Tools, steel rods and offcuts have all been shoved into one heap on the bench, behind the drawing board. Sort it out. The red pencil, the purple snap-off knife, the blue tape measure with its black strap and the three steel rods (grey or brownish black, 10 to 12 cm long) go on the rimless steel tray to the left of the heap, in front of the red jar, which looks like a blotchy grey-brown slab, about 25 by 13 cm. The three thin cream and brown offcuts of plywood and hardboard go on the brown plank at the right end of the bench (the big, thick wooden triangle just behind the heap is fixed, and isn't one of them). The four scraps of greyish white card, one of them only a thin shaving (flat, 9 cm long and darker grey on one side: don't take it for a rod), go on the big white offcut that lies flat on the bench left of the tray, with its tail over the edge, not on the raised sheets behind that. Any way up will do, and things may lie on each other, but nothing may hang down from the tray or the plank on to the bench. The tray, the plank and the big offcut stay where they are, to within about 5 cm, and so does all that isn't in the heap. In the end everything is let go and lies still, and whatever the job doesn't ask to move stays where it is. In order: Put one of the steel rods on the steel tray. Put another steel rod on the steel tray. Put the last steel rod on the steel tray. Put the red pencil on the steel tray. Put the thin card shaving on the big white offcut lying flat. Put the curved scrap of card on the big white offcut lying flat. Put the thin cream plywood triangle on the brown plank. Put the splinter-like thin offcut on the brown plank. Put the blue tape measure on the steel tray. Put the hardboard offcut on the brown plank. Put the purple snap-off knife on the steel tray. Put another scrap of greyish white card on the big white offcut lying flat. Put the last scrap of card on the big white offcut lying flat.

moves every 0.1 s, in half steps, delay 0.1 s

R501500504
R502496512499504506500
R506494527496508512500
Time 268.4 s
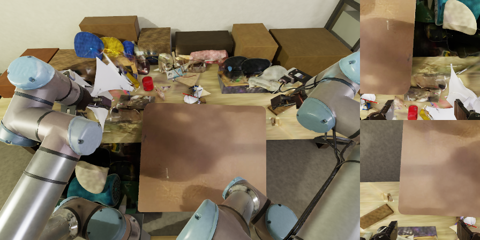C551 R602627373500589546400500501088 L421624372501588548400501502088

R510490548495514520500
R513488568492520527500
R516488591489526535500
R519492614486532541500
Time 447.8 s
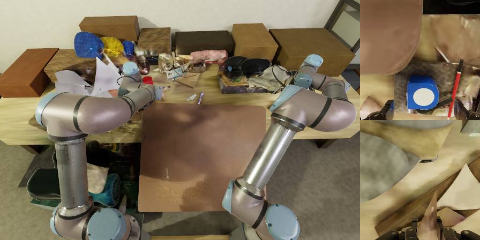C551 R674710467500599510600500501030 L437708472500595530400500500088

hold
hold
hold
R500512500
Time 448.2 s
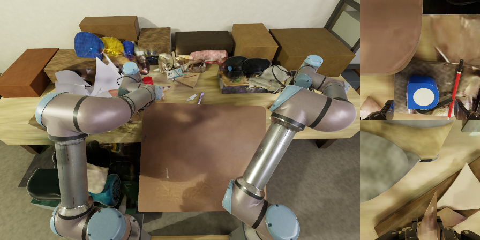C551 R674711467499599510600500501030 L437708472500595530400500500088

R500524500
R500532500
R498538500
R498530500
R498528500
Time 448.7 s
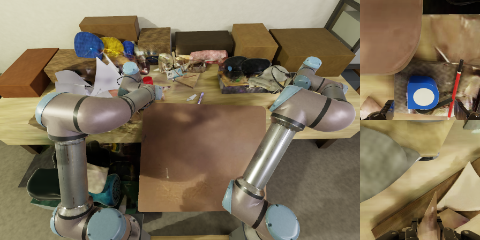C551 R674714467500599510600500501030 L437708472500595530400500500088

R500524500
R500520500
R500516500
R500512500500500500514
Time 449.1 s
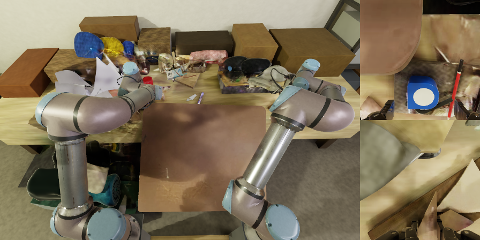C551 R674717467500599510600500501029 L437708472500595530400500500088

R498508500500500500511
R498504500500500500511
R498502500500500500511
R498500500500500500508
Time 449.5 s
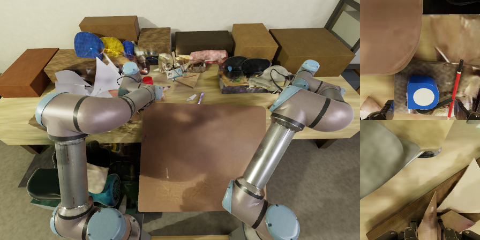C551 R674718467500599510600500501037 L437708472500595530400500500088

hold
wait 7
R502486500
R502474500
R502464500
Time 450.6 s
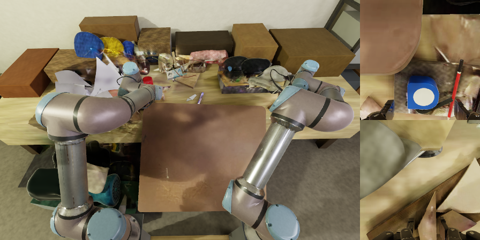C551 R674718467499599510600500501040 L437708472500595530400500500088

R502456500500500498540
R502452500500500500540
R502452500500500500540
R502464500500500500540
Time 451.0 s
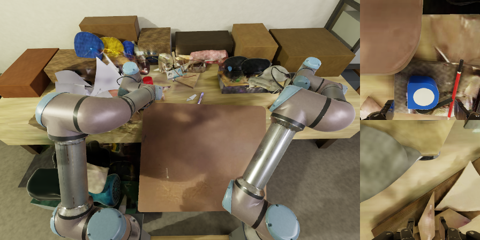C551 R674714467500599510600500501047 L437708472500595530400500500088

R502474500500500500535
R502484500500500500520
R502492500500500500508
R502496500500500500508
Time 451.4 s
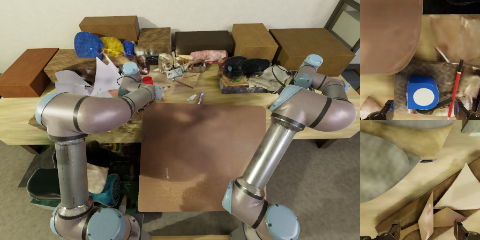C551 R674710467500599510600500501083 L437708472500595530400500500088

hold
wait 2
L511500508500502500500
L547502525500506500500
L598504550498512500500
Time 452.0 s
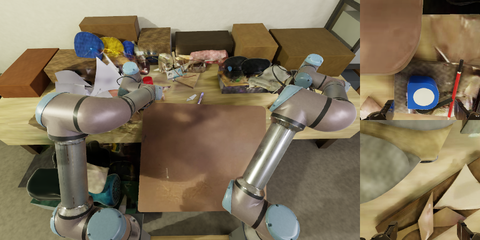C551 R674710467500599510600500501088 L438708473500595530400500501088

L663508575496518499500
L726512592494524501500
L694512575494520501500
L734516573492522501500
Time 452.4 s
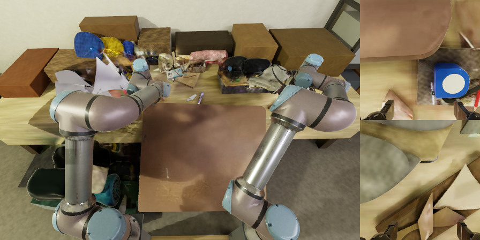C551 R674710467500599510600500501088 L450708479502596529400500506088

L768522563492526501500
L722518547494520501500
L755524537492524501500
L774528519492526501500
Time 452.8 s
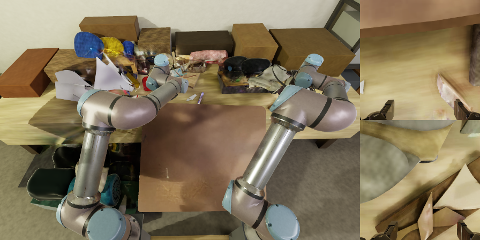C551 R674710467500599510600500501088 L482711488504597526401500517088

L721524510494522501500
L732526498494522501500
L722528484494522501500
L709526476494520503500
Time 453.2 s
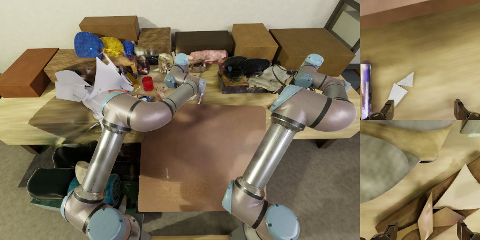C551 R674710467500599510600500501088 L511714490506597522403500526088

L671522475496516501500
L618516480496512501500
L570510487498506502500
L537506493
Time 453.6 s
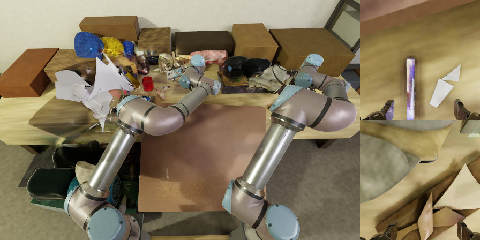C551 R674710467500599510600500501088 L532716488507598520406500533088

L519504497
L508502499
L504502501
hold
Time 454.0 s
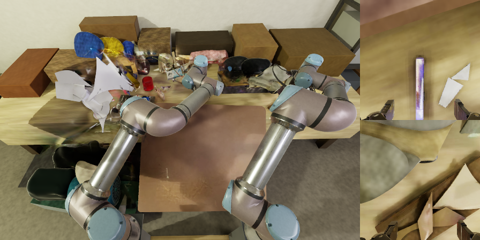C551 R674710467500599510600500501088 L535717487507598519406500534088

hold
hold
hold
L499504494494500501460
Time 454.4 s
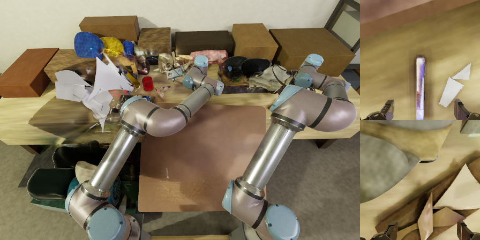C551 R674710467500599510600500501088 L535717487507598519406500534088

L500508488485500504460
L498512482479500507460
L499516478473500508490
L497516477470498510460
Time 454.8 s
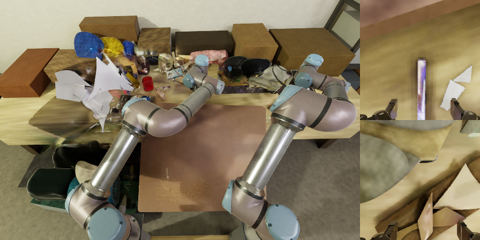C551 R674710467500599510600500501088 L536718486505599515406500534072

L497518475468498510465
L497522481477498509479
L496526485483498506482
L495528491492500503487
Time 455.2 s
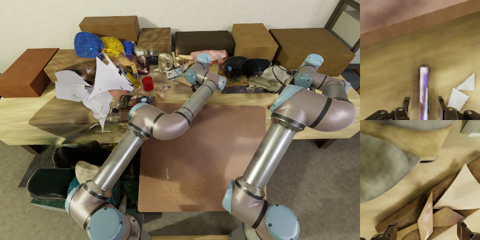C551 R674710467500599510600500501088 L536720484501600503406500533038

L497528495496500501495
L498526498
L498522500
L498520500
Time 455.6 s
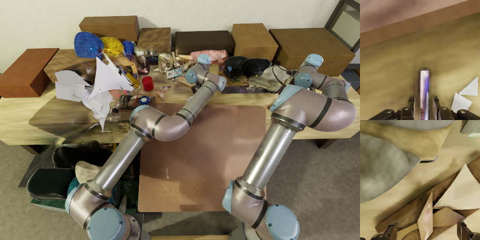C551 R674710467500599510600500501088 L536723483500600500406500533030

L498516500
L498512500
L498508500
L498506500500500500471
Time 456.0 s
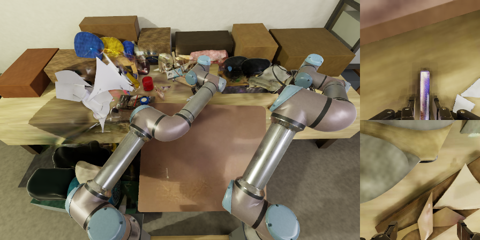C551 R674710467500599510600500501088 L536724483500600500406500533029

L498504500500500500471
L498502500500500500471
hold
L498496500500500500480
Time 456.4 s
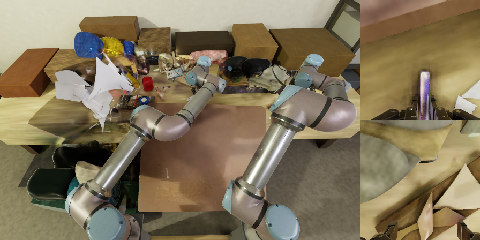C551 R674710467500599510600500501088 L535725483500600500406500533020

L498496500500500500487
L498496500500500500487
L498496500500500500487
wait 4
L498486500
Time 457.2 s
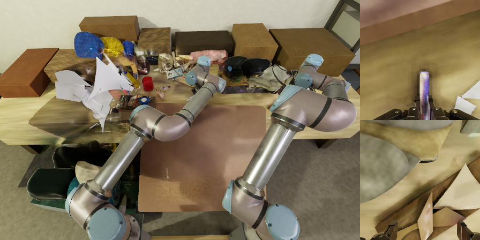C551 R674710467500599510600500501088 L535725483500600500406500533013

L499476496
L497466494
L497460492
L497456492
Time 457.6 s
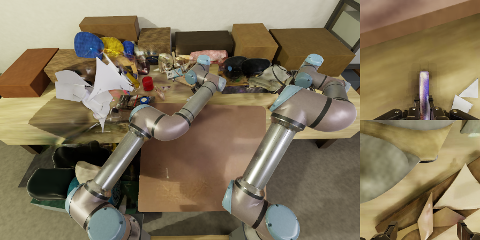C551 R674710467500599510600500501088 L535723482500600500406500533013

L497464494
L495464489
L494466483
L493464479
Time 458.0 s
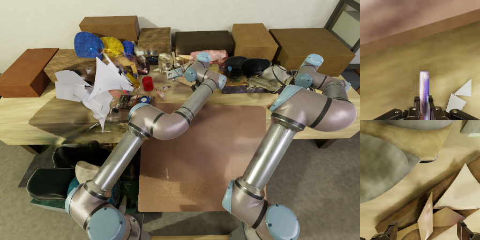C551 R674710467500599510600500501088 L534718481500600500406500533013

L491462477
L491462475
L493468479
L496478485
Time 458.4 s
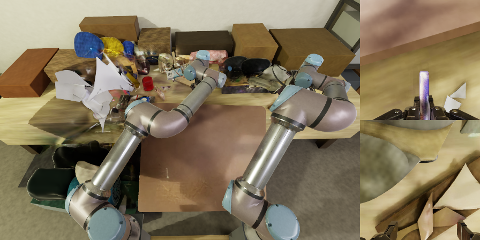C551 R674710467500599510600500501088 L533713479500600500406500533013

L499486490
L501494494
L503498496
hold
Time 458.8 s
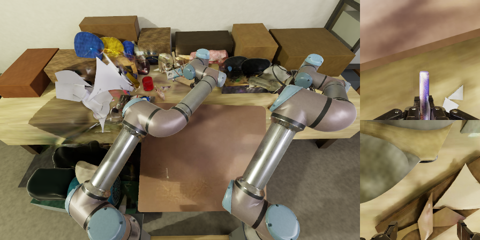C551 R674710467500599510600500501088 L532711477500600500406500533013

hold
hold
hold
hold
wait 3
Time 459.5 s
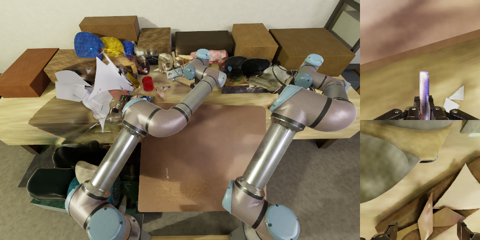C551 R674710467500599510600500501088 L533711477500600500406500533013

hold
L466496512500498500490
L380490536500492500490
L251478561500486500490
L266478555500486500490
L157470554500480500490
L229478535500484500490
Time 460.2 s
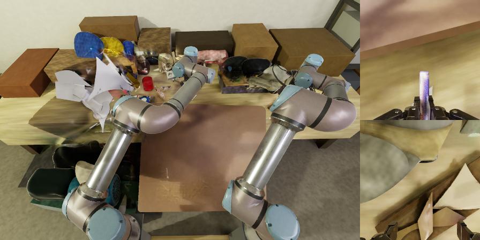C551 R674710467500599510600500501088 L512709483500600500404500529014

L295482522500488500490
L212478507500484500490
L274484501500486500490
L166478476500480500490
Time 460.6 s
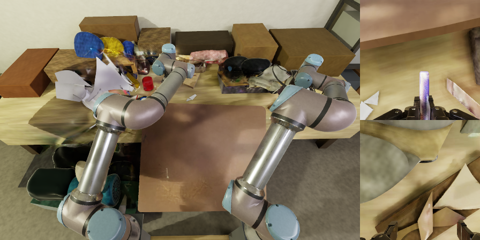C551 R674710467500599510600500501088 L481707486500600500403500523014

L233482475500484500490
L297486476500488500490
L254484452500486500490
L231486431500484500490
